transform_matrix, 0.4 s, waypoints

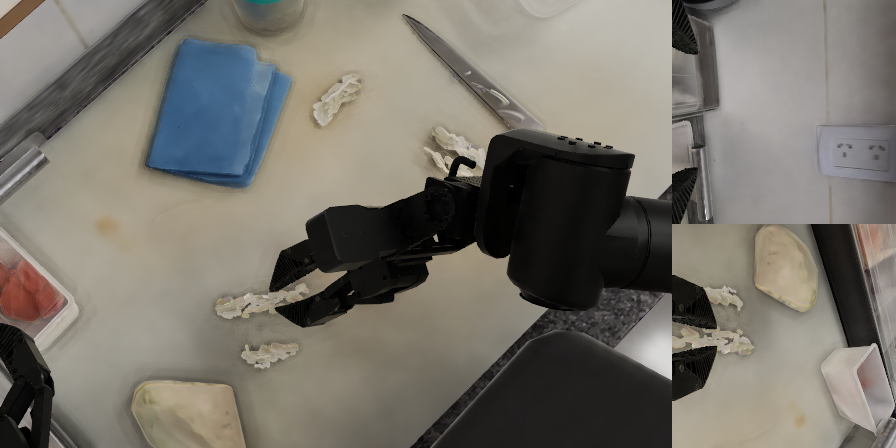R 318 -28 54, 32 62 -71, 89 -46 0, 17. L 487 232 195, 96 -13 -24, -13 -99 -1, 95. Camera 170 41 1065, 16 -15 -98, -69 -72 0
right matrix: 0.329 0.887 0.324 0.318 0.633 -0.462 0.622 -0.028 0.701 0.001 -0.713 0.054; gripper: 0.017
left matrix: 0.241 -0.133 0.961 0.487 -0.041 -0.991 -0.127 0.232 0.970 -0.009 -0.244 0.195; gripper: 0.095

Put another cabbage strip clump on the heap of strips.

right matrix: 0.331 0.884 0.329 0.312 0.627 -0.467 0.623 0.008 0.705 0.000 -0.709 0.037; gripper: 0.031
